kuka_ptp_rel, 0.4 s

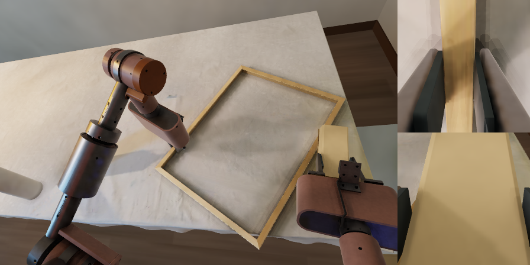R joints 126 -106 -154 -79 -30 84 66, 464 36 67, 87 -3 -50, -3 -100 1, 51. L joints -111 -79 110 -97 -18 113 2, 486 411 22, 0 0 -100, -41 -91 0, 12. Camera 255 164 514, 47 32 -83, 23 -94 -23

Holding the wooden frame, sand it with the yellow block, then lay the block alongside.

R: PTP_REL {A1 -5.89, A2 3.51, A3 -0.86, A4 -8.40, A5 3.03, A6 -8.70, A7 -10.50}
R: GRIP(9.3)
L: GRIP(0.0)
